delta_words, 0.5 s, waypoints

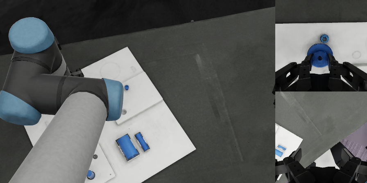R 288 458 159, 1 100 1, 88 0 -47, 85. L -202 727 311, 0 100 0, 87 0 49, 31. Camera 777, 0 91 40, 100 0 0

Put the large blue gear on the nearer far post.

R right 0 L down 9 near 1 tipaway 0 close 31
